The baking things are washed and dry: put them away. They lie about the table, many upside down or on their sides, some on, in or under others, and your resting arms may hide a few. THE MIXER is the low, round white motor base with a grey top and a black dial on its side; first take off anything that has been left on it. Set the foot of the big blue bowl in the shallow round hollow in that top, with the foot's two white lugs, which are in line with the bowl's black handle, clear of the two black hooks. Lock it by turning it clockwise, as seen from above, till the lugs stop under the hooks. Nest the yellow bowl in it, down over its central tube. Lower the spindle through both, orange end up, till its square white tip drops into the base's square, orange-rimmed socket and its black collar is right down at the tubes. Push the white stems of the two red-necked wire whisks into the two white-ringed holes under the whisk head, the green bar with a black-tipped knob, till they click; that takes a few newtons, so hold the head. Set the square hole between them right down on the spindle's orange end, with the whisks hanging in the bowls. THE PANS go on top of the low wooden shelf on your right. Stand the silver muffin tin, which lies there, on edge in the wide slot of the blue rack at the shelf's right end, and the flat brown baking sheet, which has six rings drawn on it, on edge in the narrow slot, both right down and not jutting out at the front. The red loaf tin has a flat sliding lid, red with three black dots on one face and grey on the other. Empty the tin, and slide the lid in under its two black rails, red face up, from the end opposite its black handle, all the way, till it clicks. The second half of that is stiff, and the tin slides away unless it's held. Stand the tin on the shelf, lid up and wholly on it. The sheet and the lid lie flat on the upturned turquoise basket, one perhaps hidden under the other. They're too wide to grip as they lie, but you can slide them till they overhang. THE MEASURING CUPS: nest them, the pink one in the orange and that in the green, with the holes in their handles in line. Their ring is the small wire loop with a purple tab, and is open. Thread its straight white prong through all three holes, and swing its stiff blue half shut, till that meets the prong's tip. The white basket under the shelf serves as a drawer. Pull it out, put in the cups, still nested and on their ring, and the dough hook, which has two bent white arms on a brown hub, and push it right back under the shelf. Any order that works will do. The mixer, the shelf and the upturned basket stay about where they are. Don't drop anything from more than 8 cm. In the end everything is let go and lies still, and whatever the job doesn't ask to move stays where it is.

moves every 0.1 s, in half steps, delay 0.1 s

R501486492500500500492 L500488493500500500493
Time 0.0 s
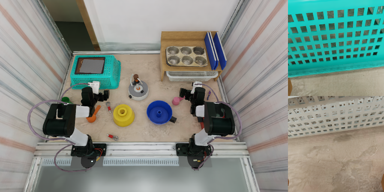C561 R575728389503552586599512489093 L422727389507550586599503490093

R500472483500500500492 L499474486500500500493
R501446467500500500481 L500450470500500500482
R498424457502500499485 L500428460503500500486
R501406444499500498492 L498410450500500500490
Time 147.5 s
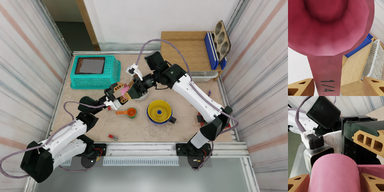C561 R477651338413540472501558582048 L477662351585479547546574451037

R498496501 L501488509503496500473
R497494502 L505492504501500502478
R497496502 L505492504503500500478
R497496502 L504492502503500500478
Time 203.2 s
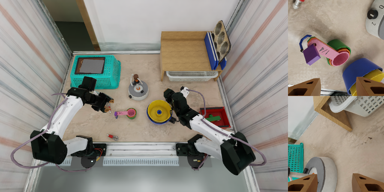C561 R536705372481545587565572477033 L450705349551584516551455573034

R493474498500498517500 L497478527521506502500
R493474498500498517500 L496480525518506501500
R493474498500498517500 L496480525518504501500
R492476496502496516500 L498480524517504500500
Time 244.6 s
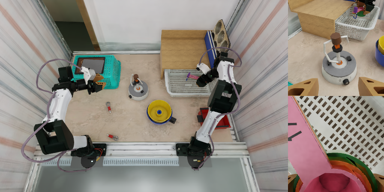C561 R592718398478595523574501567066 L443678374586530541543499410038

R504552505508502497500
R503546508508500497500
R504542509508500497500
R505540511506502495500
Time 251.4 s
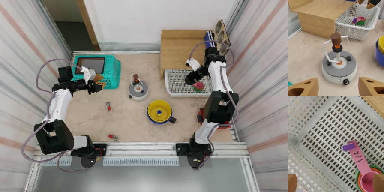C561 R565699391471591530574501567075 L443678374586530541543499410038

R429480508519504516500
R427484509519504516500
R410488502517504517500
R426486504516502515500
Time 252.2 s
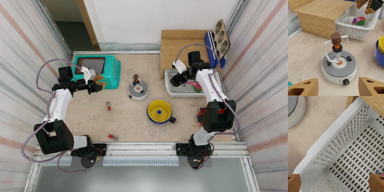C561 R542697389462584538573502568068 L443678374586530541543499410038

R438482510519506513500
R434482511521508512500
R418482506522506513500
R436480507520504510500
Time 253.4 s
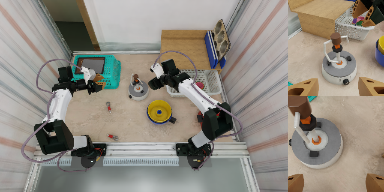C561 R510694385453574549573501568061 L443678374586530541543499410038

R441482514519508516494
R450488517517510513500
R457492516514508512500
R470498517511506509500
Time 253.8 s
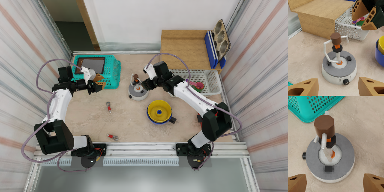C561 R501691383450568553573501568056 L443678374586530541543499410038

R474504519510506507500
R475506516509506506500
R471508514509504506500
R469506512509504509500
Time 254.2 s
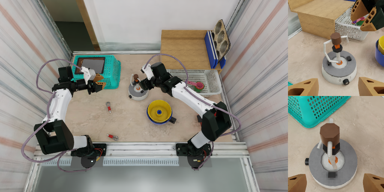C561 R498691383449566555574500567056 L443678374586530541543499410038

R472504516509504509500
R473504514509504509500
R475506513509504506500
R479506513509504506500
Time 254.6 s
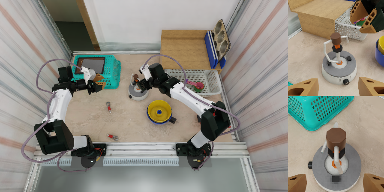C561 R495690383448565556574501567056 L443678374586530541543499410038

R483506515506504505500
R486506515506504505500
R489508515506504505500
R489506515506504505500
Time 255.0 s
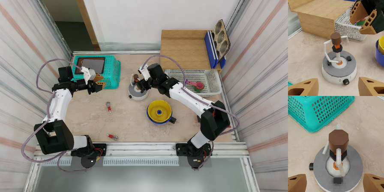C561 R494690383448564557574501567056 L443678374586530541543499410038

R488506514506504505500
R489506513505502504500
R491504509
R495498506
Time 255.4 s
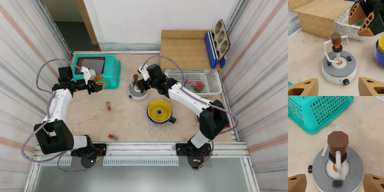C561 R493692384448563558575500566056 L443678374586530541543499410038

R498494504
R498496501
hold
hold
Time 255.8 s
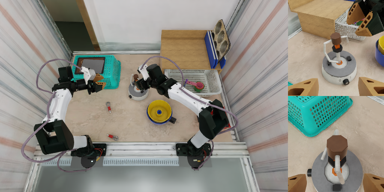C561 R493691385448561559575500566056 L443678374586530541543499410038

hold
R491506514501502502500
R480512530502504503500
R471524538501506502500
R468522541
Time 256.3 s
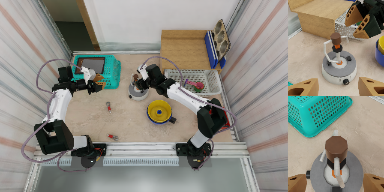C561 R492694387449562559576500565056 L443678374586530541543499410038

R473496534505504504500
R473480534508502507500
R475474533508502507500
R474482532506502505500
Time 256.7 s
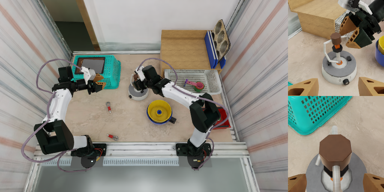C561 R489701390451564559577500564056 L443678374586530541543499410038

R478488528505502504500
R481488524505500504500
R482482523506500505500
R482480523506500505500
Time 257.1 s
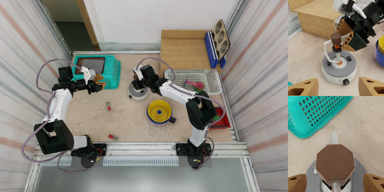C561 R487703393451565559577500564056 L443678374586530541543499410038

R482482523505500504500
R482486523
R486484518
R489482515
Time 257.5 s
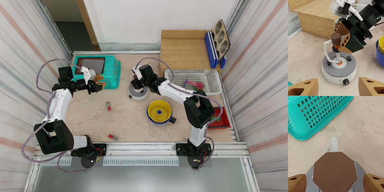C561 R485704394451564559577500564056 L443678374586530541543499410038

R489476513505500504460
R489476513505500504460
R489476513505500504465
R489476513505500504472
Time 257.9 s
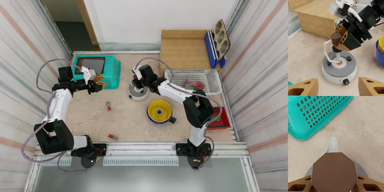C561 R485704395451564559577500564030 L443678374586530541543499410038

R491476511505500504472
R493478510505500504472
R493480508505500504490
R495486506
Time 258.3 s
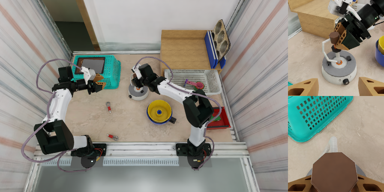C561 R485703395451564559577500564030 L443678374586530541543499410038

R496490505
R497492502
R497494502
R497496502
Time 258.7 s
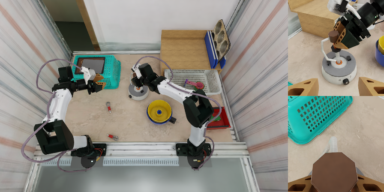C561 R484702396451563560577500564029 L443678374586530541543499410038

R497494502
R497494502
R497496502
R498496501
R498496501
R498496501
hold
R498496501
hold
R498496501
hold
R499490498509500509490
R500482497516498515490
R509490489512498513490
R516500478505498506490
R519502476
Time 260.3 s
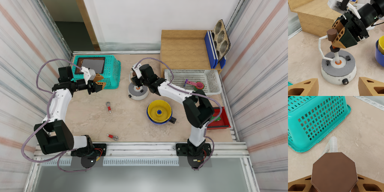C561 R483701397448556564578500563029 L443678374586530541543499410038

R517488480
R515476484500500503490
R514476485
R514476485
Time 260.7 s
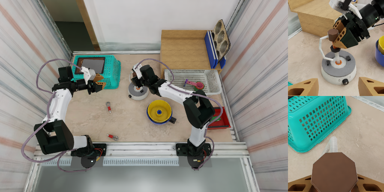C561 R484701397447555564577500563029 L443678374586530541543499410038

R514480485
R515492484
R519500481493500498490
R517502480492500496490
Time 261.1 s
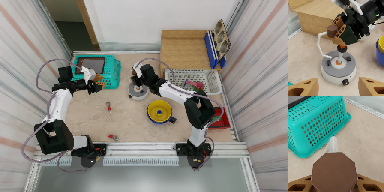C561 R483697397446552566577500563029 L443678374586530541543499410038

R517506480492500496490
R516516481490500493490
R515530484489500491490
R512538486489500491490
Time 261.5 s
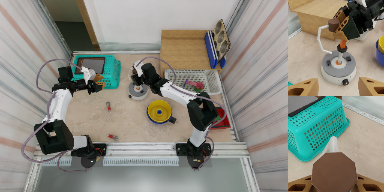C561 R484693396445550567577500563029 L443678374586530541543499410038

R510534490490500493490
R506518495495500496490
R500506500
hold
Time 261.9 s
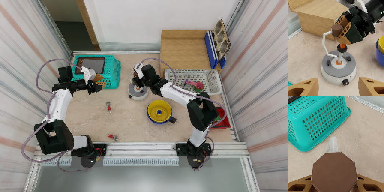C561 R485697395447555564577500563029 L443678374586530541543499410038

hold
R500482503
R500462503
R500432503
R496396505
R493392508506500505490
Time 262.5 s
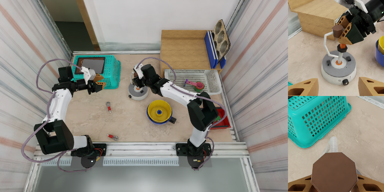C561 R485695394448558563577500563029 L443678374586530541543499410038

R502388503503504508490
R512400499498510507490
R512424499496508505490
R527444500490520510490
